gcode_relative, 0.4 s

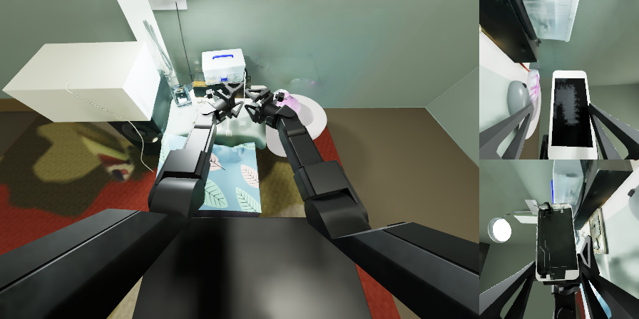R 704 -1 129, 65 76 0, 1 0 -100, 67. L 751 24 116, 69 -72 5, -6 2 100, 89. Base. Camera 218 26 514, 50 1 -87, 0 -100 -1

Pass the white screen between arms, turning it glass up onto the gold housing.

T1 G91 G1 X1.1 Y-1.3 Z-0.1 A0.1 B0.4 C-0.2 S52.2
T2 G91 G1 X-0.4 Y1.3 Z-2.2 A0.7 B0.4 C-0.5 S51.8
